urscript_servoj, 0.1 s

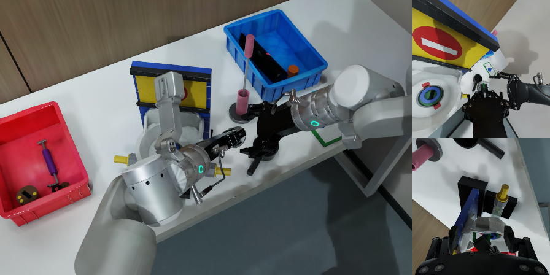R joints 87 38 -97 -99 -106 -47 11, 511 -30 187, 50 36 -79, -82 49 -30, 60. L joints -50 36 58 -87 -99 35 7, 529 2 181, 43 -74 -52, -44 -67 60, 4. Camera 151 252 830, 50 -26 -83, -46 -89 0
servoj([1.5136, 0.6554, -1.6902, -1.7353, -1.8435, -0.8182, 0.1869]) # right
rq_move(40) # right
servoj([-0.8644, 0.6297, 1.0206, -1.5210, -1.7246, 0.6086, 0.1143]) # left
rq_move(242) # left

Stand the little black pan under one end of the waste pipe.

servoj([1.5674, 0.6390, -1.8190, -1.5343, -2.0116, -0.7478, -0.1896]) # right
rq_move(19) # right
servoj([-0.9799, 0.6882, 1.0329, -1.5667, -1.6882, 0.7547, 0.2036]) # left
rq_move(255) # left
